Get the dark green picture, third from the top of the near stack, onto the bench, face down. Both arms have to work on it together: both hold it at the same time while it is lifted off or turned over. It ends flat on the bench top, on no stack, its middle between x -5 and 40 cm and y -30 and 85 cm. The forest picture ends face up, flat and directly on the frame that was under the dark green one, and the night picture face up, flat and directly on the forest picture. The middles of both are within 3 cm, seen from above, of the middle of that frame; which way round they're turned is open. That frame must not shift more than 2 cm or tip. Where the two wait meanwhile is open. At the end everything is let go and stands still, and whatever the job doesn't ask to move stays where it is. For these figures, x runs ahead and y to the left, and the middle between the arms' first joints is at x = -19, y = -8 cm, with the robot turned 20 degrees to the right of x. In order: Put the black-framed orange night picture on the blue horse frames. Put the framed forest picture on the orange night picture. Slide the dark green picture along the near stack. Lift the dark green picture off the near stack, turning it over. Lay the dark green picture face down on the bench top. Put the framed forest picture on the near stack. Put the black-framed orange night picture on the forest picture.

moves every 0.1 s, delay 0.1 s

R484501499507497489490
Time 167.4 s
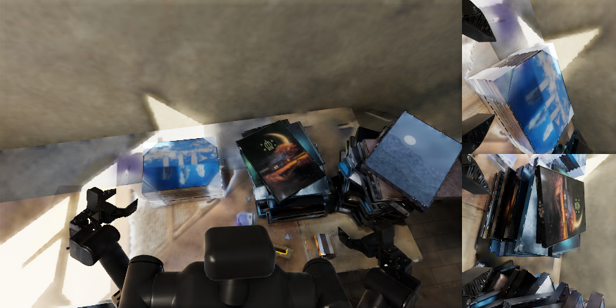C561 R615764318473561575593498536103e577741206 L395767347534560572591499459104e429758246

R468502497514495478491
R454506495517494476483e476442436
R452512492514493476487e494433442
R448518491512492476482
R448517497514492477487
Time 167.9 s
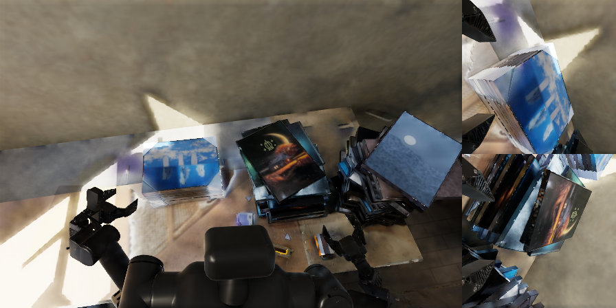C561 R601764320490547588579450536086e567725189 L395767347534560572591499459104e429758246

R449516501515493478483e497483490
R450516503515493478488e499492496
R447516505516492478483
R449516507516493478488
R450516511517494478485e496517510
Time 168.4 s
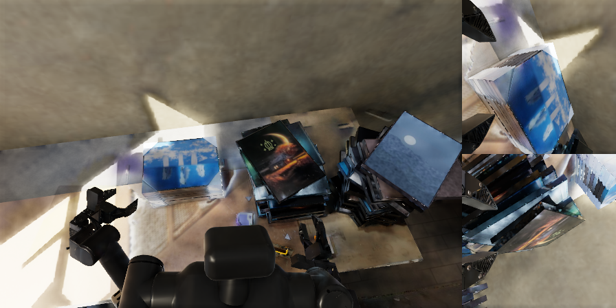C561 R577771322495525597541412524063e564721185 L395767347534560572591499459104e429758246

R450517513517494477490e499522514
R451519516516494478484
R454518520515494480488
R471513524508497490490e507527523
R486508526503499498495e517521521
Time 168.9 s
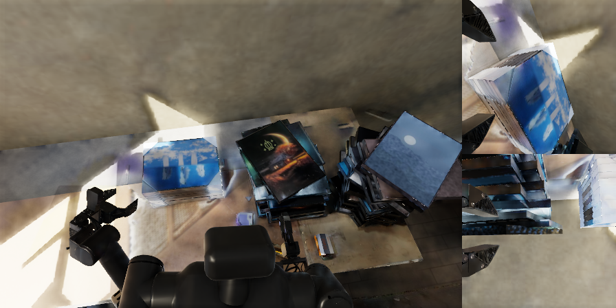C561 R555780330491502600501400502043e561732193 L395767347534560572591499459104e429758246

R494503515
R497501506
hold
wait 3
R497500516
R495499533
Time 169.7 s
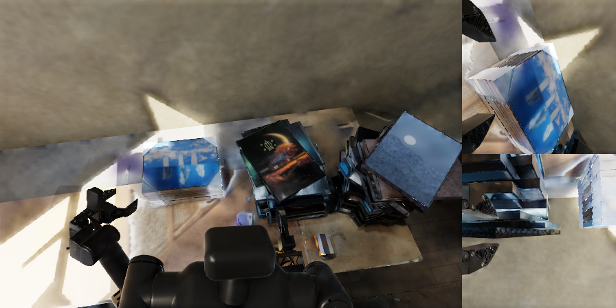C561 R553782337490501599500400501040e566738199 L395767347534560572591499459104e429758246

R494496538e514521527
R495496533e520518527
R493498525
R494497522
R498498513500500500460e510506512
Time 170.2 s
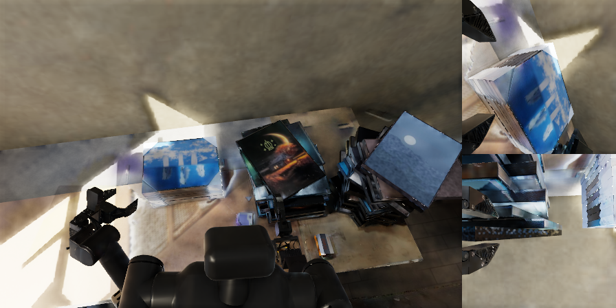C561 R551781351490500600500400500040e570745208 L395767347534560572591499459104e429758246

R499499505500500500460e510501506
R498500500500499500470
R498502499500500500480
R498502499500500500480
R498502499499500500480
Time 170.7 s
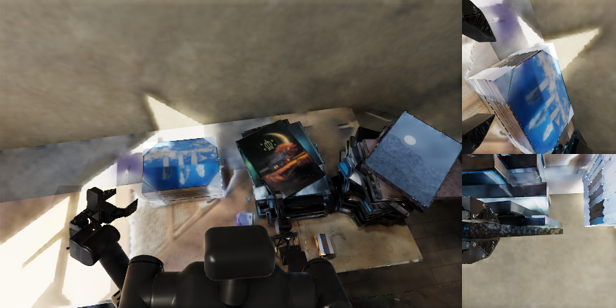C561 R552780353491499600500400499021e572746211 L395767347534560572591499459104e429758246

R498500499
R499499499
R498485499e519495500
R498471499e526491498
R478474498501494500490
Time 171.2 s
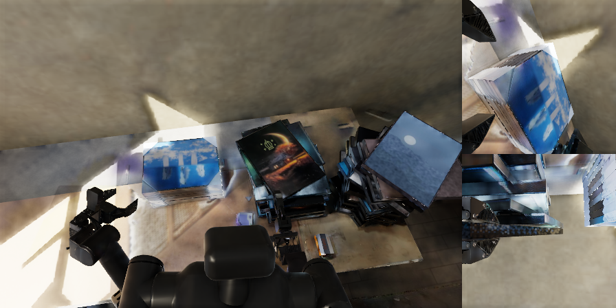C561 R551778353491502600500400502021e575746211 L395767347534560572591499459104e429758246

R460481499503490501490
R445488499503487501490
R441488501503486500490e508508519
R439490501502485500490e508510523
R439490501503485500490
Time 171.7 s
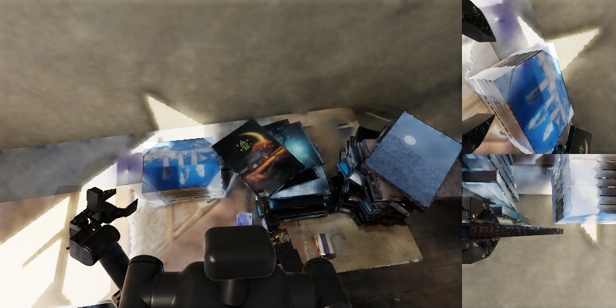C561 R529774352472503596499400503021e580746215 L395767347534560572591499459104e429758246

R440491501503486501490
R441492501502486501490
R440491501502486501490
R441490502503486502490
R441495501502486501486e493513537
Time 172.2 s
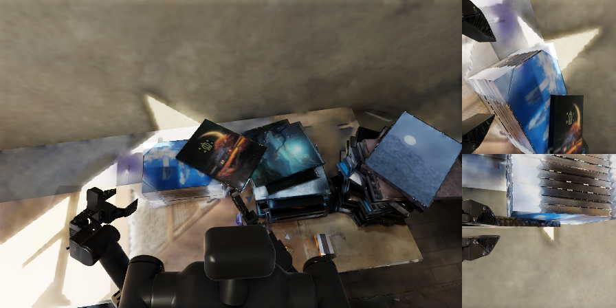C561 R499773352448501586499400501007e579752227 L395767347534560572591499459104e429758246

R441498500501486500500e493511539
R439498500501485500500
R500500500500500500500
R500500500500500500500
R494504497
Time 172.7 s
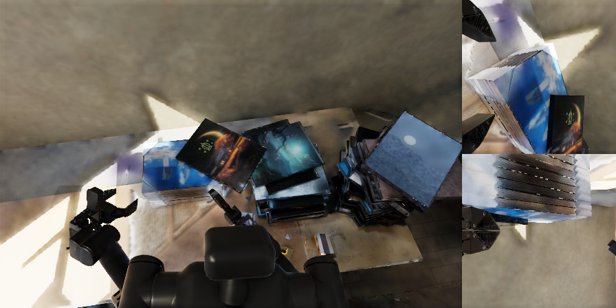C561 R480774352435502576499400501000e576756239 L395767347534560572591499459104e429758246

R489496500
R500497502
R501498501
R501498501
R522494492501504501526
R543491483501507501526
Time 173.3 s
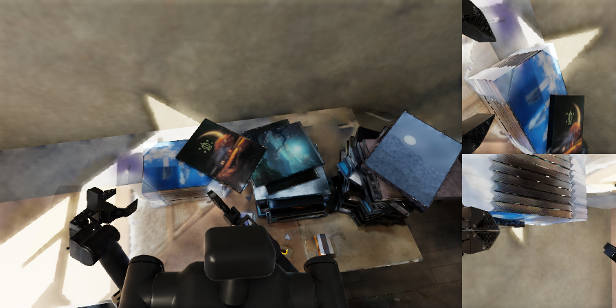C561 R479774351434501575499400501002e577755238 L395767347534560572591499459104e429758246

R555497483500509500536
R556500490500510500523
R557507499500511500513
R558512503500512501505
R554515506500511500500
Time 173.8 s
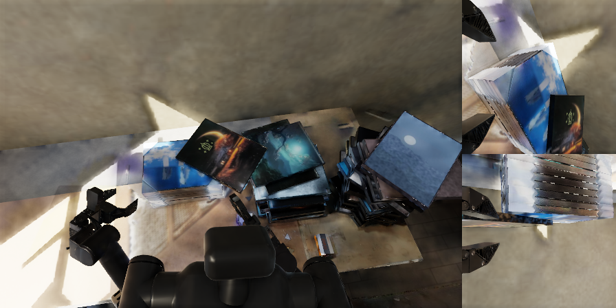C561 R507774347449499586501400500038e587749225 L395767347534560572591499459104e429758246

R549518507500510500500
R526514511500506500500
R504511514
R496502511
R498499505
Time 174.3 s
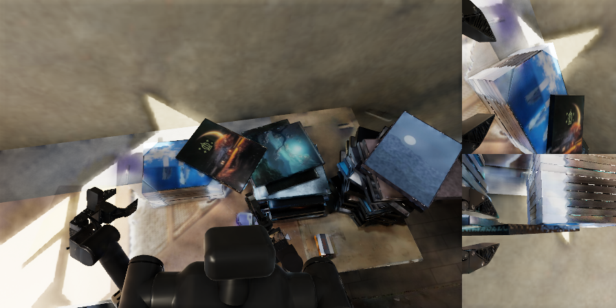C561 R519780351457500590500400500039e588747223 L395767347534560572591499459104e429758246

hold
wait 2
R490500501
R480500503
R478499514
R482498525
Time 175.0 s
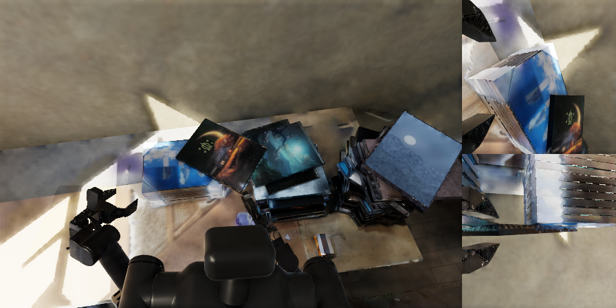C561 R514780353457500590501400500039e584750226 L395767347534560572591499459104e429758246

R486497530
R486497528
R489497522
R491497518
R495499509501500500460e501502513
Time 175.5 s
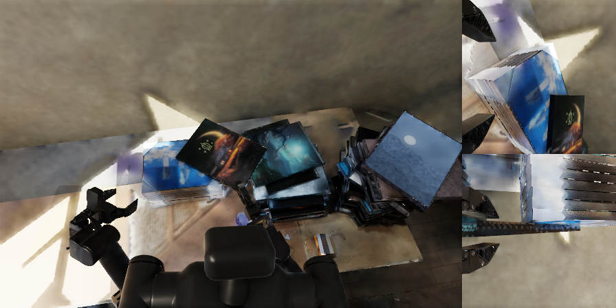C561 R508780365457500590501400500039e578755235 L395767347534560572591499459104e429758246

R498499503501500500460e504500507
R499500500501499499470
R500499500500500500480
R500499500500500500480
R500498500500500500480
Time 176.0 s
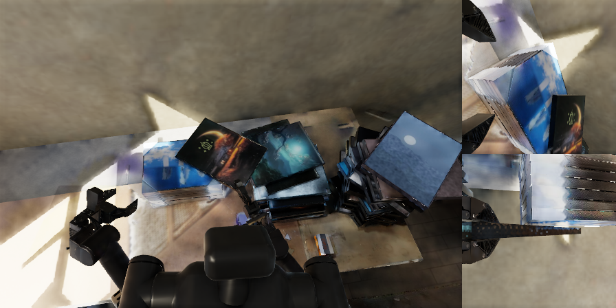C561 R507780366457500590500400500021e579755238 L395767347534560572591499459104e429758246

R500497500
R500496500
R500488500
R500480500
R493475498
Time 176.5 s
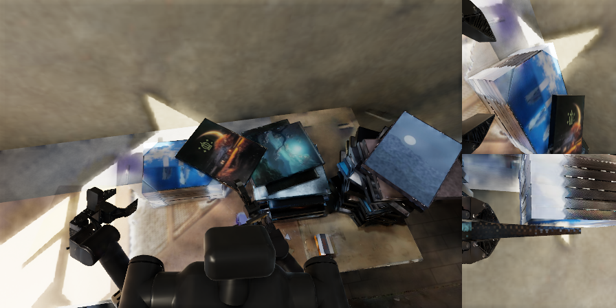C561 R507779366457501590500400501021e579755238 L395767347534560572591499459104e429758246

R487474498502499501490e503500503
R465481492502496501490e494503508
R447486488502493500490
R439490486501493501490
R441493487501494501490
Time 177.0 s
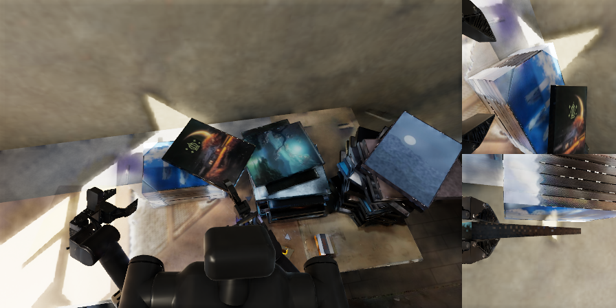C561 R492772363452501588499400501021e576756239 L395767347534560572591499459104e429758246

R442495488501494501490
R441496487501494501490e477505520
R441498487502494501490e478504523
R439499486502493501490
R450502489502494501490
